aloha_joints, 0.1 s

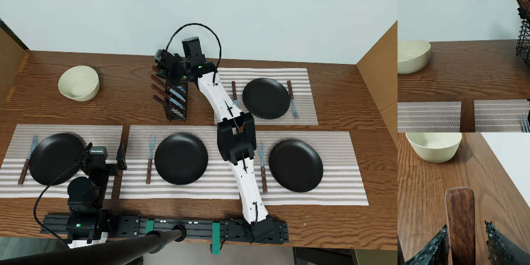R joints 25 148 136 -27 -43 -39, 554 111 171, 26 85 -46, 96 -21 15, 29. L joints 1 3 2 -8 -1 3, 242 258 171, 98 5 -17, 4 -100 -7, 92. Camera 22 -50 861, 38 0 -92, 3 -100 1
[0.021, 0.055, 0.031, -0.139, -0.024, 0.053, 0.99, 0.428, 2.584, 2.376, -0.471, -0.747, -0.674, 0.32]

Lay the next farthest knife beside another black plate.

[0.021, 0.055, 0.031, -0.139, -0.024, 0.053, 0.99, 0.428, 2.584, 2.376, -0.471, -0.747, -0.674, 0.27]
